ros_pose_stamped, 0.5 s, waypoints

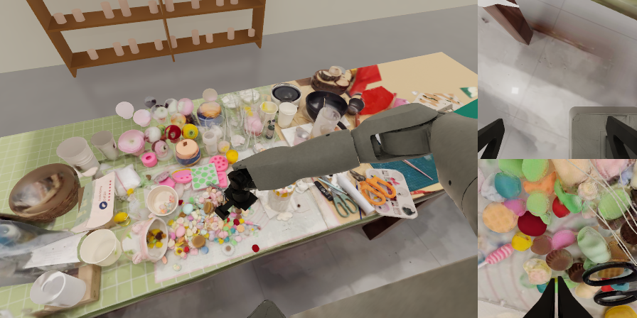R 461 -263 47, 0 1 -100, 99 10 0, 3. L 327 330 21, 43 0 -90, 0 -100 0, 89. Base. Head -40 54. Camera 182 5 861, 44 -40 -80, -65 -76 2
right_pose: {position: {x: 0.4607, y: -0.2632, z: 0.0471}, orientation: {x: -0.671, y: -0.742, z: -0.004, w: 0.001}}
right_gripper: {position: 0.0027}
left_pose: {position: {x: 0.3272, y: 0.3298, z: 0.0209}, orientation: {x: 0.976, y: -0.001, z: 0.218, w: 0.000}}
left_gripper: {position: 0.0889}
base: {forward: 0.0000, left: 0.0000, turn_left: 0.000}
head: {pan: -0.696, tilt: 0.936}

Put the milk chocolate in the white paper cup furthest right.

right_pose: {position: {x: 0.4634, y: -0.2602, z: 0.0433}, orientation: {x: -0.672, y: -0.741, z: -0.003, w: 0.001}}
right_gripper: {position: 0.0340}
left_pose: {position: {x: 0.3272, y: 0.3297, z: 0.0209}, orientation: {x: 0.976, y: -0.001, z: 0.218, w: 0.001}}
